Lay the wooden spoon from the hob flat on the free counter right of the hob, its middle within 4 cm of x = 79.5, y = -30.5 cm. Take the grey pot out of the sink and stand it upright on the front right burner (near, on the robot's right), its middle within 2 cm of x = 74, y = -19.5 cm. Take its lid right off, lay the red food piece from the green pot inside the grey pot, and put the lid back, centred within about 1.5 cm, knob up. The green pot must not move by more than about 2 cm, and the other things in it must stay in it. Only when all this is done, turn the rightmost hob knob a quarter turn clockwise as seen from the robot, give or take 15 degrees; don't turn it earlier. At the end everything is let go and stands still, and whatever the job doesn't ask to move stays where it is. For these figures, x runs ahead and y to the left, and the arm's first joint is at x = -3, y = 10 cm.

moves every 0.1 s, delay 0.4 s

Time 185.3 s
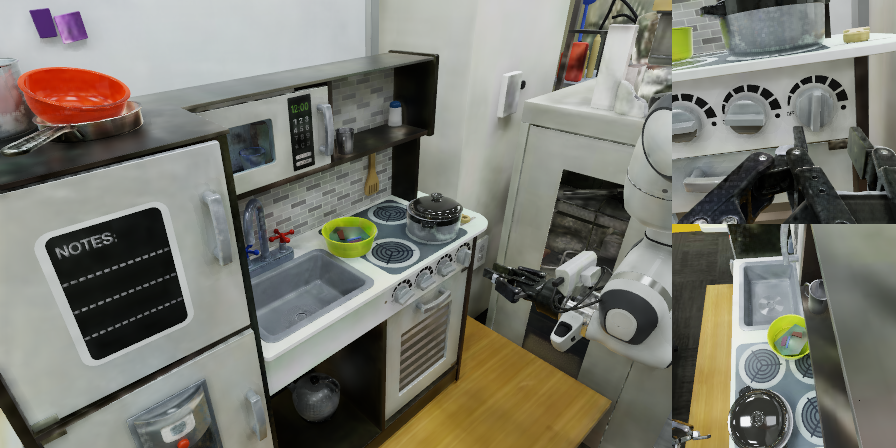C529 R579643454434500575575513565036e606533358

R499502500
hold
hold
hold
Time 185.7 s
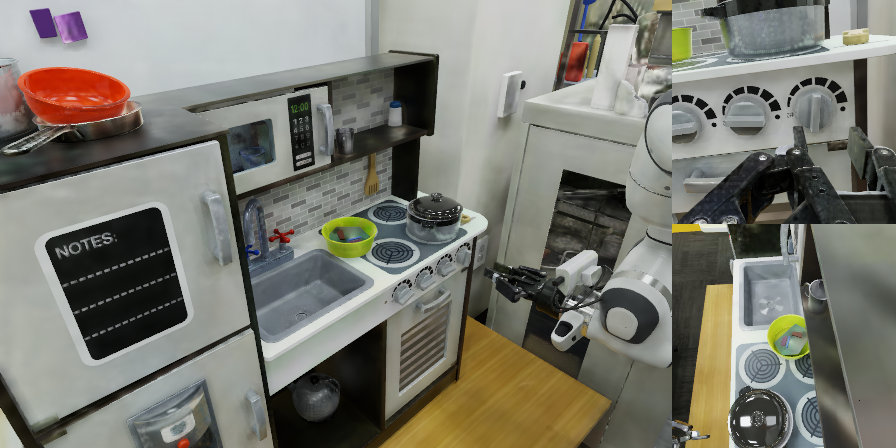C529 R580643454434500576575513565036e606533358

hold
hold
hold
hold
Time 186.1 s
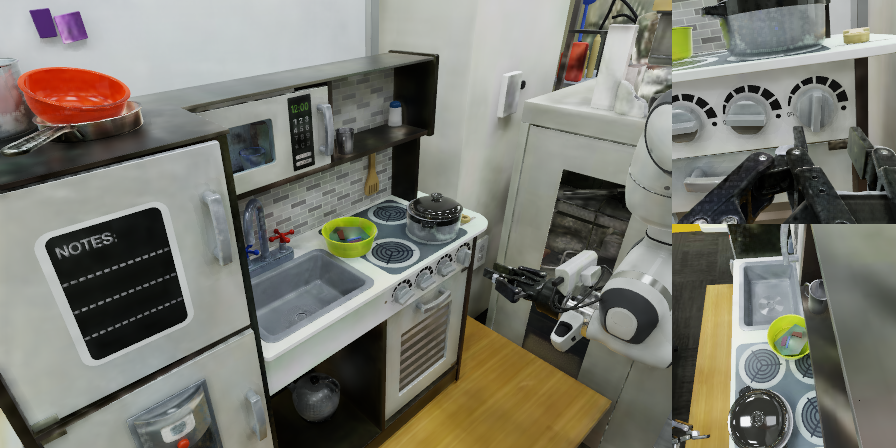C529 R579643454434501576575513565036e606533358

hold
hold
hold
hold
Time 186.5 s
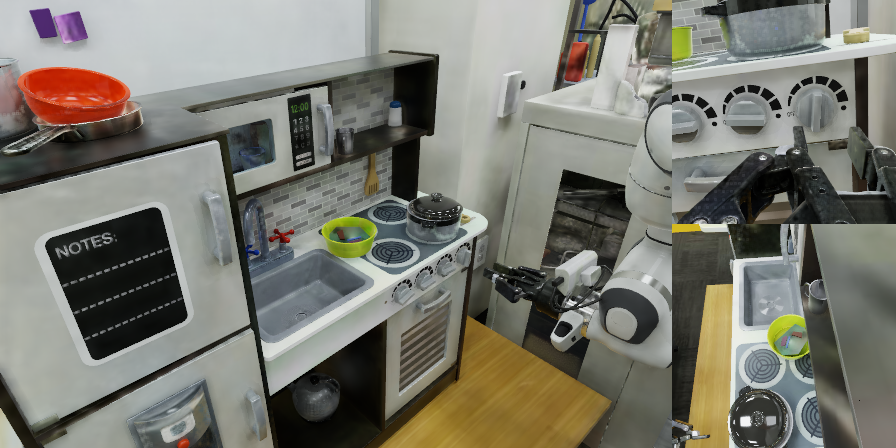C529 R579643454434501576575513565036e606533358

hold
hold
hold
hold
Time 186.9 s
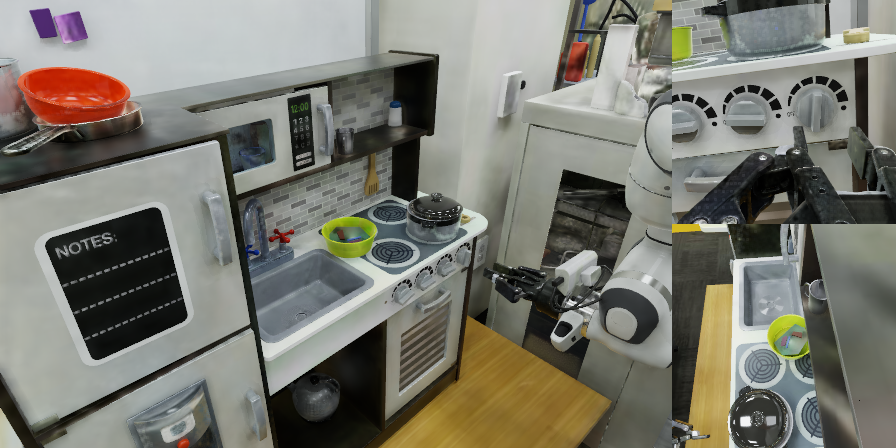C529 R579643454434501576575513565036e606533358

done
